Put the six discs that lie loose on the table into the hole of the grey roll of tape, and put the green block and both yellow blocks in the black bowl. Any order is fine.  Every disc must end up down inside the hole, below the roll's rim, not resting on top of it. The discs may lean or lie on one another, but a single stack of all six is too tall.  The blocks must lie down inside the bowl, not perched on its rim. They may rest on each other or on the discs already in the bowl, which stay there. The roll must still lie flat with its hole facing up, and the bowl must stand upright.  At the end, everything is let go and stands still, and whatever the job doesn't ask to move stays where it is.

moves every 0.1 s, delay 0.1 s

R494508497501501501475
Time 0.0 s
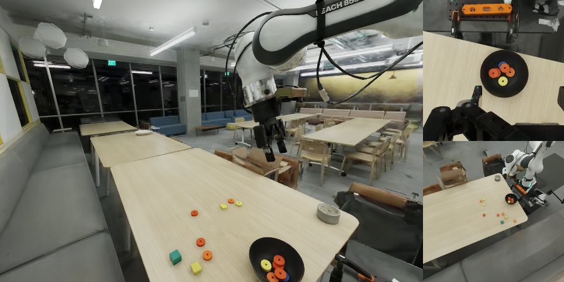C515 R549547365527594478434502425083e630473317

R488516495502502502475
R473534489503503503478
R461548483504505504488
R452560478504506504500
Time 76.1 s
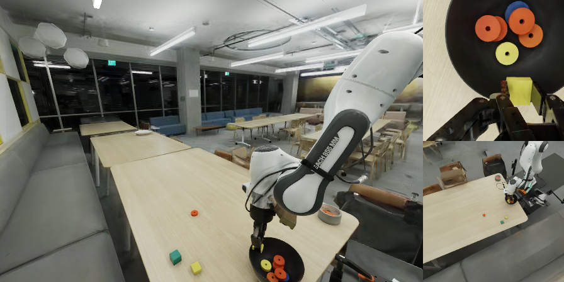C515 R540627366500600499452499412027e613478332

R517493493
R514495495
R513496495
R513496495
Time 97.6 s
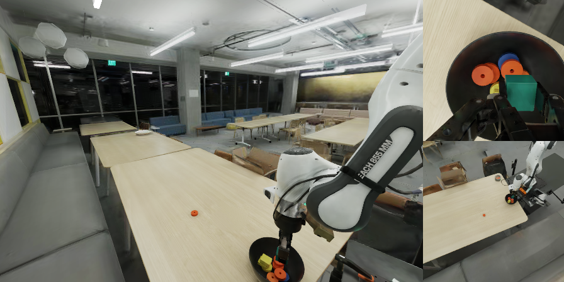C515 R555624356500600501453501412032e623474316

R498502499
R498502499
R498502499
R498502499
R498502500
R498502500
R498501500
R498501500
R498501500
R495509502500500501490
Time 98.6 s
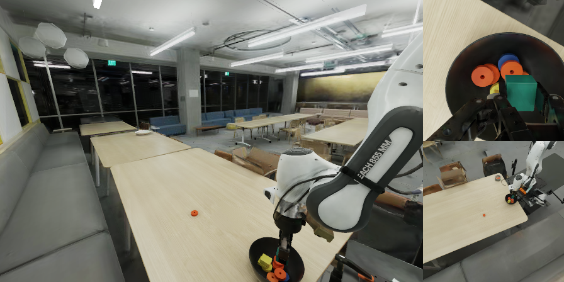C515 R555625356500600501453501411032e622474317

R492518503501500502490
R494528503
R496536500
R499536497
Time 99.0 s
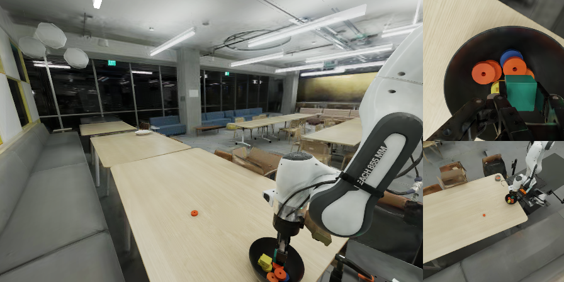C515 R553629357498600503455502411032e619475322

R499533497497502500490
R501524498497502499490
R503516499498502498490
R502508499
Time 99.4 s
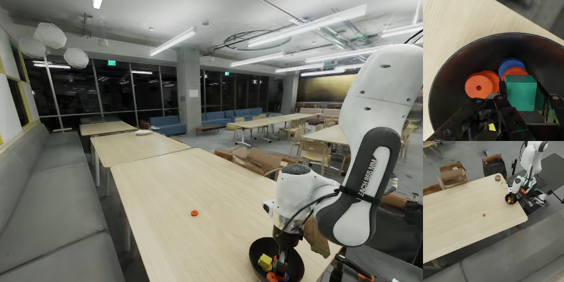C515 R554638356498600501455500411032e614478333

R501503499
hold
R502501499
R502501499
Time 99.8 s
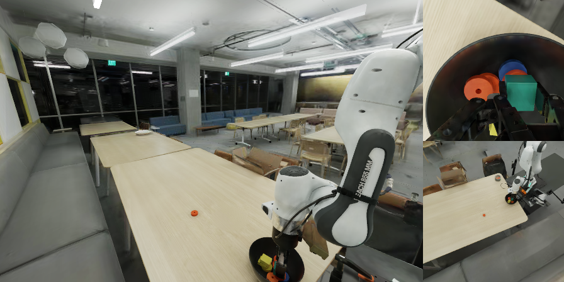C515 R554639356499600500454499411032e613479336

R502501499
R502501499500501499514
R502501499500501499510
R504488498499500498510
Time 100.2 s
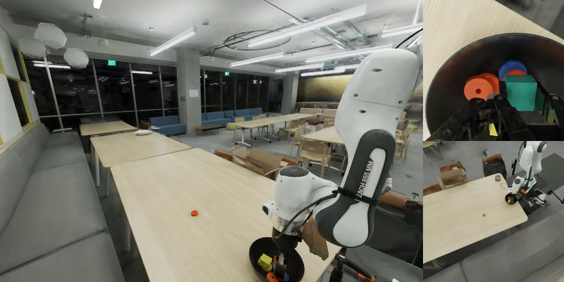C515 R554639356499600500454500411035e613479335

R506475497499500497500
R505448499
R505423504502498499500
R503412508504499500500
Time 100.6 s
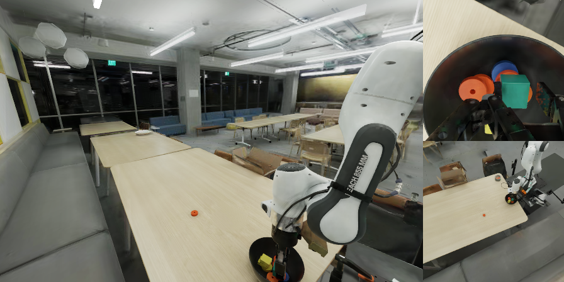C515 R553634354500600496451496413042e616478329

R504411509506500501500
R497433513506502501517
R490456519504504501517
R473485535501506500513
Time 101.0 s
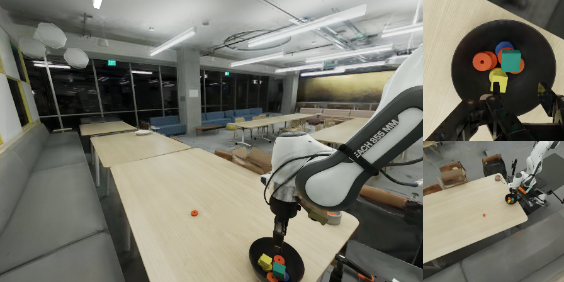C515 R551612358499600501450500413049e627474308

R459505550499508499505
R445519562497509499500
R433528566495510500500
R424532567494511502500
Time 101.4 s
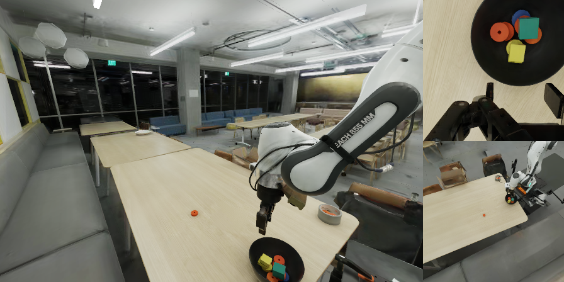C515 R542609372501600507444506417058e622475317

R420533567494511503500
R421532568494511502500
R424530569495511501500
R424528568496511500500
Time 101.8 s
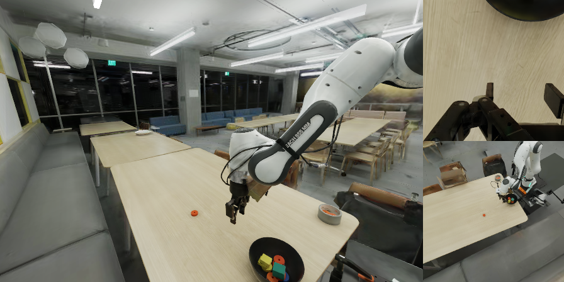C515 R522617392498600504435502424058e610485346

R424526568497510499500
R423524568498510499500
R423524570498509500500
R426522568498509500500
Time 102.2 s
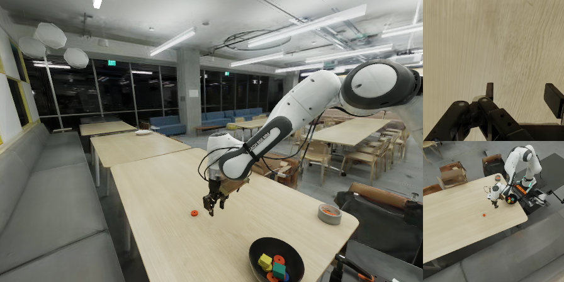C515 R502625412498600503428501431058e596502362

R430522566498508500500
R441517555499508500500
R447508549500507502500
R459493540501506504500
